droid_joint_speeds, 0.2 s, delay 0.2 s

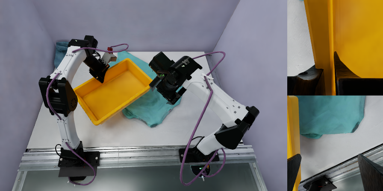R joints 42 89 98 -85 15 84, 233 -107 243, 35 -3 -94, -65 -73 -22, 83. L joints -9 120 115 -78 20 40, 395 203 145, 6 -36 -93, -77 -60 19, 5. Camera -121 -5 853, 50 -3 -86, -3 -100 1

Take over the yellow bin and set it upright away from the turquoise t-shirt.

[-0.01, 0.03, 0.03, -0.02, -0.01, -0.03, 0.00, 0.53, -0.20, -0.47, -0.23, -0.17, 1.30, 1.00]
